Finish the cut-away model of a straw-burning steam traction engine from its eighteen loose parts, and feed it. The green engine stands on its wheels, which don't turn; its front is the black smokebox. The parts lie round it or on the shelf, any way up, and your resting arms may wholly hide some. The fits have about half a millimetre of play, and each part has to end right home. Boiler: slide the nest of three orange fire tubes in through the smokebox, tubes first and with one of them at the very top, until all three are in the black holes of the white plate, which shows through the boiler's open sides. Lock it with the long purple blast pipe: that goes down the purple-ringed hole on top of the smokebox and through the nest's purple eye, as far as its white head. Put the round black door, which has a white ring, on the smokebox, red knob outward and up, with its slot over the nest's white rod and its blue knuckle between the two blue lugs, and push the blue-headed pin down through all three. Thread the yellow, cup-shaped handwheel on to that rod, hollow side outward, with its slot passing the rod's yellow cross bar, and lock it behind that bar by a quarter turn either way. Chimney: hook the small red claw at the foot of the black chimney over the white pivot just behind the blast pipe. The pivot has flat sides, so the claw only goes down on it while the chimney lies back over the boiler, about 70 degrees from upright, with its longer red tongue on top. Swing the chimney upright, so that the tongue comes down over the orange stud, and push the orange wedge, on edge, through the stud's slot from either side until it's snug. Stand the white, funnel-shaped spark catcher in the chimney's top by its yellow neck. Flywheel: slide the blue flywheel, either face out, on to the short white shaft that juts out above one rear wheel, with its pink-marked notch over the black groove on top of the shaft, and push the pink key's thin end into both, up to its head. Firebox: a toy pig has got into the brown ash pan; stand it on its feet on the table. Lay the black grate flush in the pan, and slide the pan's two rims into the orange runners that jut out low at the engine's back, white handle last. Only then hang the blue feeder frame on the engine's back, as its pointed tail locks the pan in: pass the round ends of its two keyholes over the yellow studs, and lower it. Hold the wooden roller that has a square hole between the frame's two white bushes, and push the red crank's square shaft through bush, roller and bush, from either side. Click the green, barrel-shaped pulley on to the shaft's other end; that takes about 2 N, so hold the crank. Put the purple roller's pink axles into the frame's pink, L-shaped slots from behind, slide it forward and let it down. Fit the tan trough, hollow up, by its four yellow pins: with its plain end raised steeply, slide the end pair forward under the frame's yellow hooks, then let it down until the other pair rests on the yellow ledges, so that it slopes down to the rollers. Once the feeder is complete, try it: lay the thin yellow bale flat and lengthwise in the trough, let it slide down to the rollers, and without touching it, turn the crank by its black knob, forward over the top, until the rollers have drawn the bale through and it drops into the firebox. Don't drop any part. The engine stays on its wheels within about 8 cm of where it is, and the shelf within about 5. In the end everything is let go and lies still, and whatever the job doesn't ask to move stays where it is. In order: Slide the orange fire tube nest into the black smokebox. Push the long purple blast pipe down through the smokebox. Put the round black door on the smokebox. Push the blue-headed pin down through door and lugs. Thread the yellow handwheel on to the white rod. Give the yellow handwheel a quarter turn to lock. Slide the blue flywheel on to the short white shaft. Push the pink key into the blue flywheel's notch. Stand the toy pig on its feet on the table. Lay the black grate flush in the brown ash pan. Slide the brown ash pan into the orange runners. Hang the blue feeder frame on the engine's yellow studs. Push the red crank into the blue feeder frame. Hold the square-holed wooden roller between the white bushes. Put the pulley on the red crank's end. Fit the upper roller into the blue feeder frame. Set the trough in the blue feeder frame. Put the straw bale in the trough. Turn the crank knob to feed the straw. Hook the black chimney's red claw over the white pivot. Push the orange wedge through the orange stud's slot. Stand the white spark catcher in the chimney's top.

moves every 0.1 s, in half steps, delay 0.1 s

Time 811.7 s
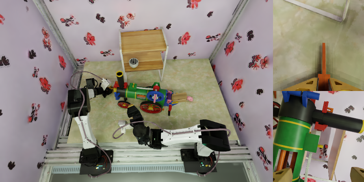C558 R492680339469508595477403501060 L450736406570550551559501419011

L499502498500500500490
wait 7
R490506499494488494500 L502490487490500499490
R479514496489476490500 L505478474482502497490
R481508499486470492500 L490452478485498497490
R490490506486470499500 L473426486490496499490
R499476510485474506500 L463404492498494501490
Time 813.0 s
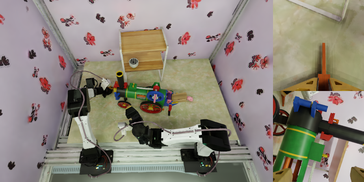C558 R489683339459515590471404503060 L450736404570552548559495419011

R501476509484474509500 L451384496505488501490
R498488508483472507500 L448372494511484503490
R497496506485472506500 L453378488511482503490
R499506505485472506500 L463384473505478501490
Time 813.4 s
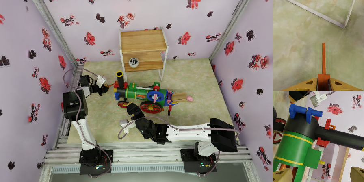C558 R489680342448519583474404506060 L443722405565552555565500424011

R500516504487470505500 L472396456500474500490
R499518503487472505500 L479412449495474499490
R509524511489480504500 L485412446495470499490
R515526517490486503500 L489412442495468499490
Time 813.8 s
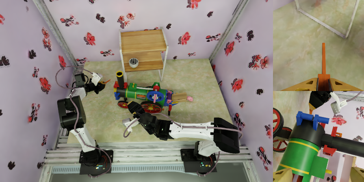C558 R489685344440525576472404509060 L439710400558552563573502432011

R521522520492490502500 L492422442495470499490
R514504512494494506500 L496420438496466498490
R505488504498496508500 L498422434496464498490
R501480497499496510500 L500434433494464497490
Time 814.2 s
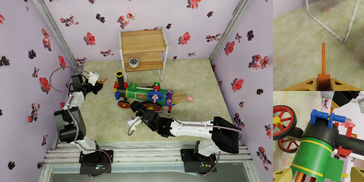C558 R491690346439530573469406512060 L438700393549552570581502442011

R503480498501498509500 L507432433495464499490
R504480500501498509500 L511436428496460500490
R504480500501500509500 L511450431494462501490
R505482501501500509500 L513450427497458502490
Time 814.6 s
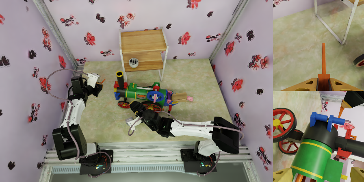C558 R491689346437529572470405512060 L441689383535553577590502457011

R504488502500500507500 L510450427498454501490
R502494503 L508462430497456502490
R499496503 L514460434502460499490
R498496501 L522462438504462500490
